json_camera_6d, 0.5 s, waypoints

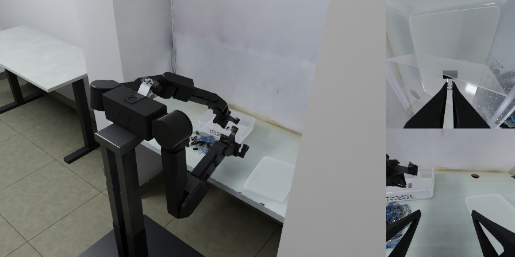R 228 78 1823, 61 -10 79, 76 36 -54, 99. L 175 -13 2082, 19 61 77, -50 73 -46, 10. Camera 1214, 0 -83 -56
{"right": {"position": [0.228, 0.078, 1.823], "rotation": [0.228, -0.927, -0.297, 0.763, 0.360, -0.537], "gripper": 0.099}, "left": {"position": [0.175, -0.013, 2.082], "rotation": [0.847, 0.295, -0.442, -0.497, 0.733, -0.464], "gripper": 0.010}}

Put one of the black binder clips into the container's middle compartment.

{"right": {"position": [0.228, 0.078, 1.823], "rotation": [0.228, -0.927, -0.297, 0.763, 0.360, -0.537], "gripper": 0.099}, "left": {"position": [0.176, -0.012, 2.088], "rotation": [0.850, 0.292, -0.438, -0.492, 0.736, -0.464], "gripper": 0.000}}
